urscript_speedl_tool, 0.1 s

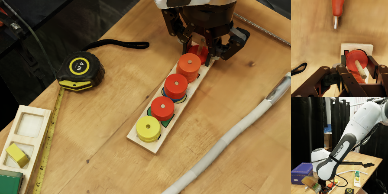R 91 542 367, 1 100 0, 86 0 -51, 36. Camera 568, 0 89 46, 100 0 0

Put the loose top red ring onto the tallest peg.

speedl(in_tool([-0.030, 0.001, -0.006, 0.00, 0.00, 0.00]), a=5)
rq_move(66)
